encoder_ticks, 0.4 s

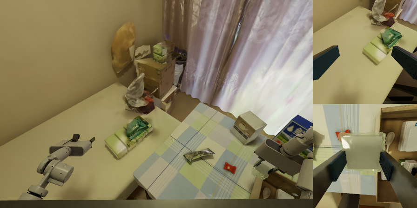R joints -84 76 127 -100 12 115 8, 350 -527 193, 2 5 -100, -67 -74 -5, 50. L joints -82 -89 105 -98 20 43 -21, 530 420 187, 76 1 -65, -1 -100 -4, 94. Torso joints 425. Base. Camera 57 -2 949, 71 0 -71, 0 -100 0
1091,2907,3495,906,2182,3352,2139,50,1120,1031,3243,934,2271,2533,1807,94,425,0,0,2048

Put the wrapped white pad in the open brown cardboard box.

1074,2861,3561,820,2225,3441,2081,8,1120,1031,3243,934,2271,2533,1807,94,425,0,0,2047
